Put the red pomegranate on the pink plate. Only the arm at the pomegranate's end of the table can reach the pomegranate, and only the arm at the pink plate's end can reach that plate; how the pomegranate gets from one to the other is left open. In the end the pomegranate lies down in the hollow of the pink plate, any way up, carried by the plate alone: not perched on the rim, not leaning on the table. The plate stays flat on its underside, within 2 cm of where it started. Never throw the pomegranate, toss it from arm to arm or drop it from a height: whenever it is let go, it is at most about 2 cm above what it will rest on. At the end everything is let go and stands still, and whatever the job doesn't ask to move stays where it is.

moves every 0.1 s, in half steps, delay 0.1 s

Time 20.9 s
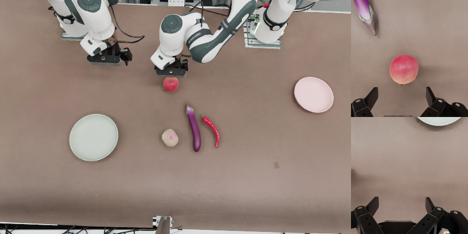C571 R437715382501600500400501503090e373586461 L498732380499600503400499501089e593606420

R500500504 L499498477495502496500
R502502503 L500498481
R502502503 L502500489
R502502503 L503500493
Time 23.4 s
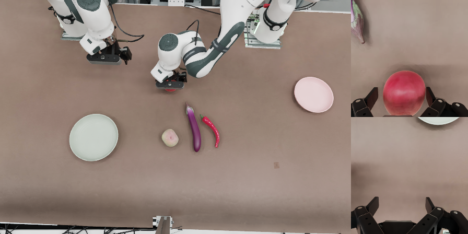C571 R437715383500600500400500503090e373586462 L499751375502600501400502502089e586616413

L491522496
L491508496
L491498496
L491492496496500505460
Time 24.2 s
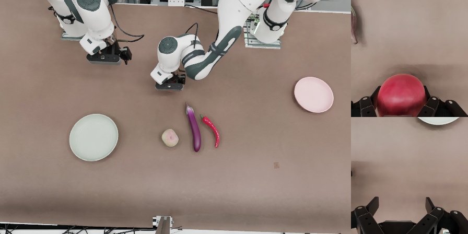C571 R437715383500600500400500503090e373586462 L498754374502600501400502503077e585618412

L496496498498500504460
L497496499
L497496499
L497496499
L498496501
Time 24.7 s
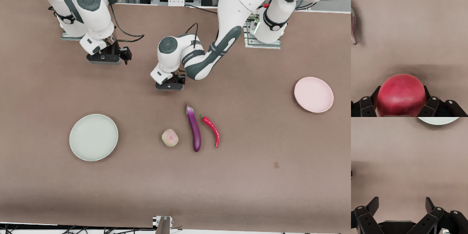C571 R437715383500600500400500503090e373586462 L498754374502600501400502503077e585618412

L501478502
L501460502
L514430500
L529400501
L564386504
L599384510
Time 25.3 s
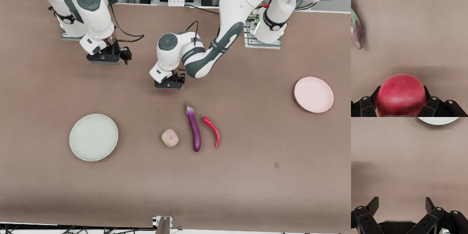C571 R437715383500600500400500503090e373586462 L497748372501600498400501502077e587615414

L618400515
L628416518506502501490
L614434522506502501490
L597448526
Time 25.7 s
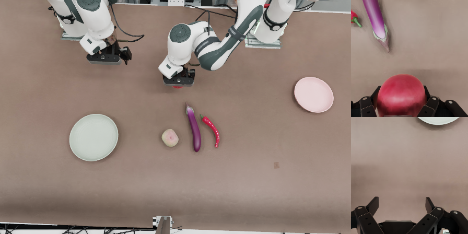C571 R437715383500600500400500503090e373586462 L509734369501600498400501501077e596605419

L568464528
L544478529
L527486528
L518492524506502501490
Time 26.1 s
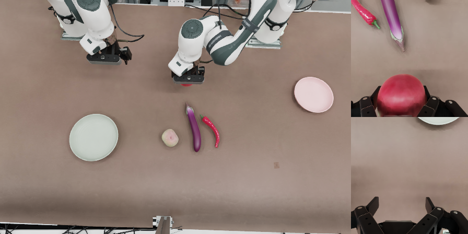C571 R437715383500600500400500503090e373586462 L517730370501600498400501501077e601599424

L516492521507502503490
L516492521505502504490
L517492520504502502490
L516490518
L516490518
L516490518
L516490518
L516490518
L516490518
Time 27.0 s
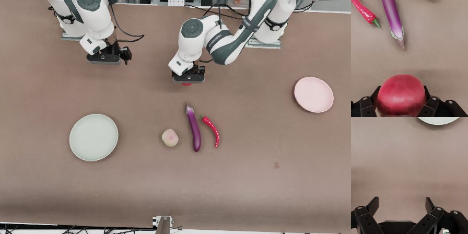C571 R437715383500600500400500503090e373586462 L517730371501600498400501501077e601599424

L515490516
L514490510
L508492505
L503496501
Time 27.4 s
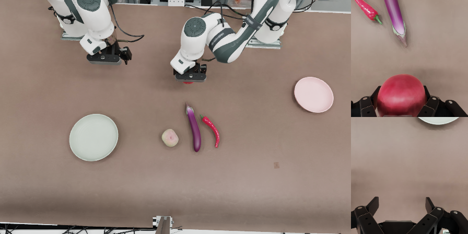C571 R437715383500600500400500503090e373586461 L519729373501600500400501502077e603598426

hold
L494504499
L492504498
L492504498
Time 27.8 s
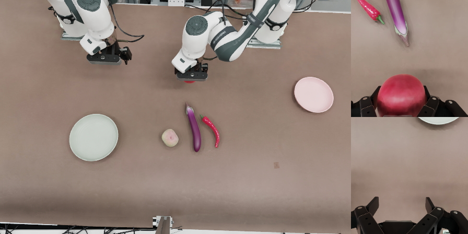C571 R437715383500600500400500503090e373586461 L520728373501600500400501502077e604597427

L492504498
L491504496
L491504496
L491504496
L511504495
L529506493
L558506491
L582506491
L596502491
L575498495
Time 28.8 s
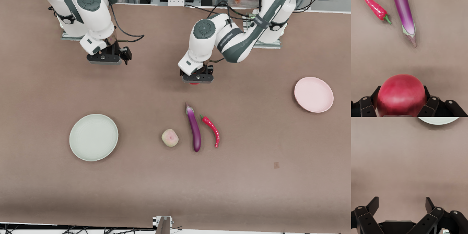C571 R437715383500600500400500503090e373586461 L527730372500600501400500502077e606596428

L576496497
L576496497
L587498495
L569498494
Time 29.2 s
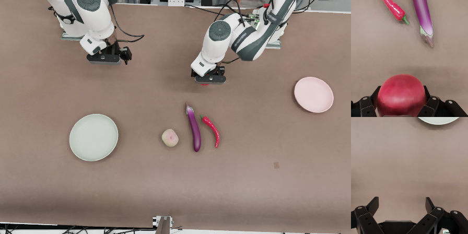C571 R437715383500600500400500503090e373586461 L540730372500600501400500502077e610593433

L573498492
L576496492
L586498490
L568496492
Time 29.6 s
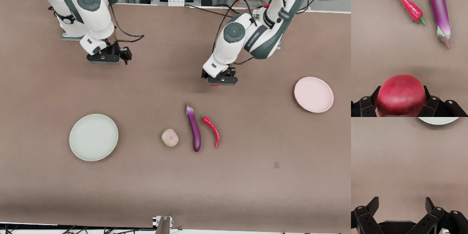C571 R437715383500600500400500503090e373586461 L551731371501600501400501502077e614590437

L572496490
L573494492
L583496490
L566494491
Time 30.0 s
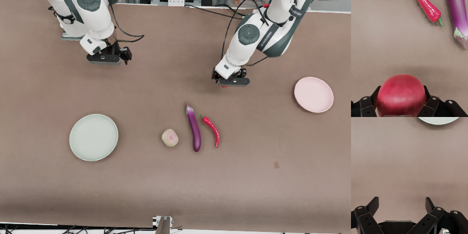C571 R437715383500600500400500503090e373586461 L563732370501600501400501502077e616589441

L570494491
L573494492
L583496490
L566494491
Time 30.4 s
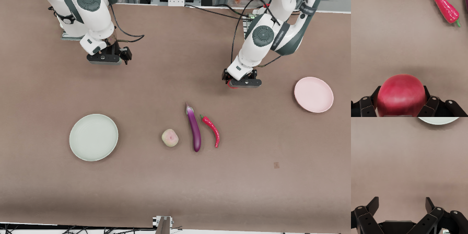C571 R437715383500600500400500503090e373586461 L575732369501600501400501502077e619588445

L567494490
L570494491
L581496489
L565494490
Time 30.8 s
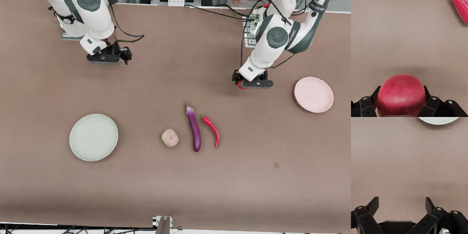C571 R437715383500600500400500503090e373586461 L586733369501600501400501502077e621587447

L569494489
L572494490
L582496488
L565494490
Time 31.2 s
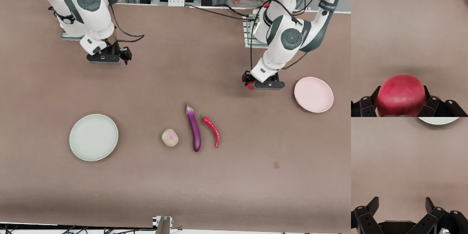C571 R437715383500600500400500503090e373586461 L598733368500600501400500502077e623587449

L569494489
L572494487
L584496487
L568496488
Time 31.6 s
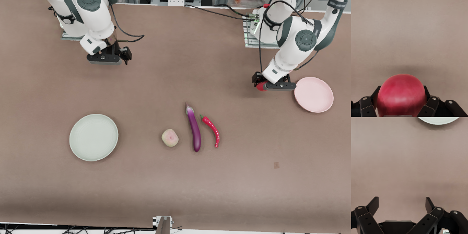C571 R437715383500600500400500503090e373586461 L609734367500600501400500501077e625587450

L574496486
L579496486
L590496485
L574496486
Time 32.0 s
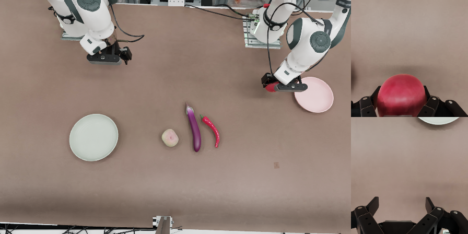C571 R437715383500600500400500503090e373586461 L620734367498600501400498501077e627586450

L580496487
L581498486500504496490
L595498485500504496490
L576500485
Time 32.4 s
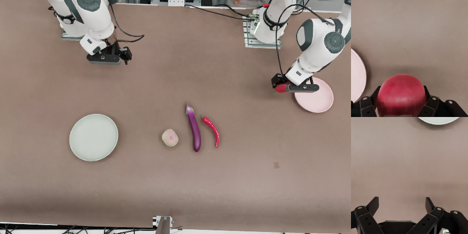C571 R437715383500600500400500503090e373586461 L631734366498600500400498501077e629586450

L581500482
L584502480500504496490
L596504477500504496490
L581504475500504496490
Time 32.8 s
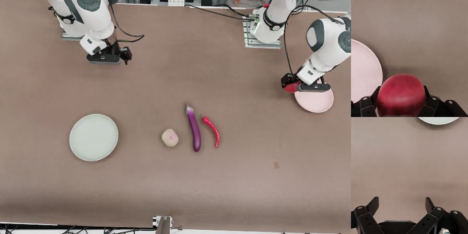C571 R437715383500600500400500503090e373586461 L642734366498600500400498501077e630586450

L587508473501504494490
L591512471502504496490
L604514470504504495490
L586516471504504495490
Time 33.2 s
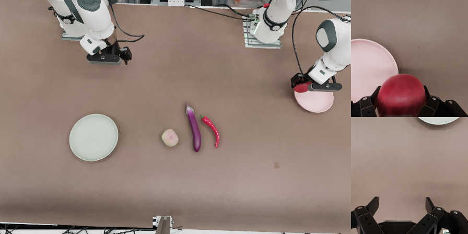C571 R437715383500600500400500503090e373586461 L653733366498600498400498501077e632587449

L592520473504504495490
L594524473504504495490
L608526472504504495490
L590524474504504495490
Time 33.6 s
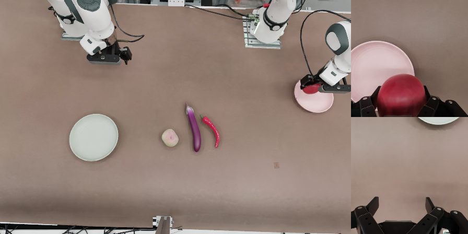C571 R437715383500600500400500503090e373586461 L664734365498600498400498501077e635587445

L581544475504502495490
L571566474504502495490
L571584474504502495490
L559590477
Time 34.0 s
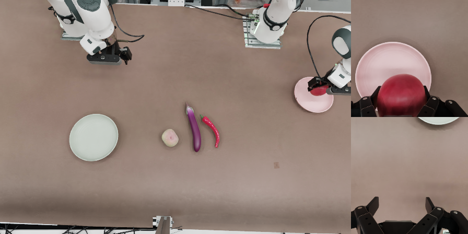C571 R437715383500600500400500503090e373586461 L674738364499600498400499501077e638589439

L547588477
L533572477
L524558478
L518542477
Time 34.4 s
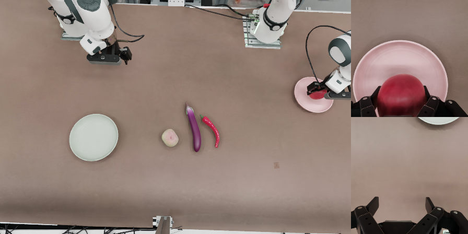C571 R437715383500600500400500503090e373586461 L679749364499600499400499501077e642593428

L514532477
L512522478502502499514
L512518478502502499512
L513516480502502499512
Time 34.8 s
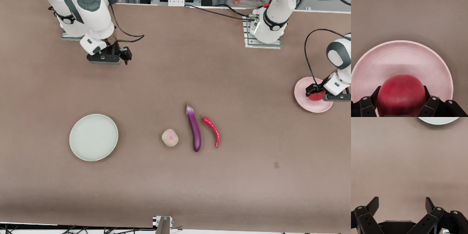C571 R437715383500600500400500503090e373586461 L679752364500600500400500501078e643595425

L513514480502502499509
L513516483
L511516484
L511516484
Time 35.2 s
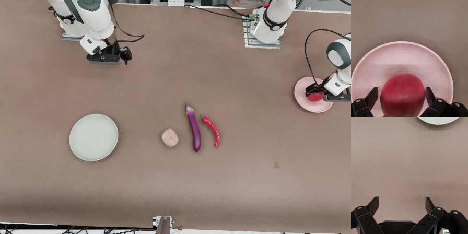C571 R437715383500600500400500503090e373586461 L680751363500600499400500501089e643595424

L511516484
L511516484
L511516484
L509516485
L507490488
L503460493
L500408500
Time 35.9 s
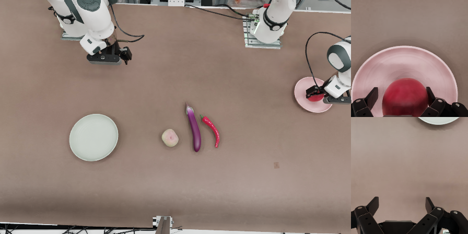C571 R437715383500600500400500503090e373586461 L681753361500600500400500502089e643596423

L499364506
L498326511
L495356518
L492352524
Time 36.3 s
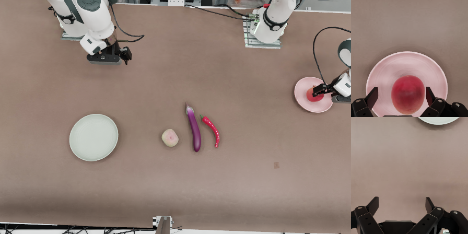C571 R437715383500600500400500503090e373586461 L682739358499600500400499503089e641592431

L491402527
L492440529
L496470527
L496488527
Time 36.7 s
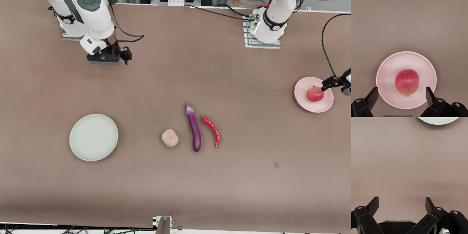C571 R437715383500600500400500503090e373586461 L681725358498600499400498504089e638588443

L496492527504498495500
L494492520
L493490519
L492488517
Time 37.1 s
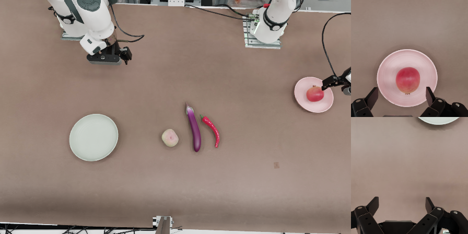C571 R437715383500600500400500503090e373586461 L682725359499600500400499503089e638588443

L492488517
L492488514
L492488514
L492488514
L492488514
L492488514
L492488514
L493490512
